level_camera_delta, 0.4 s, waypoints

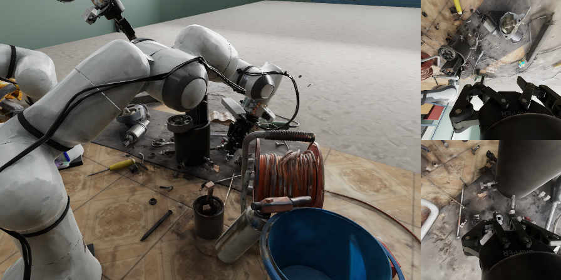R 74 601 893, -43 89 -16, -34 1 94, 30. L -287 250 1101, 42 89 18, -43 3 90, 88. Camera 639, 0 53 85, 100 0 0

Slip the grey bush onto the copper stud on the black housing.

R500521500501500499501
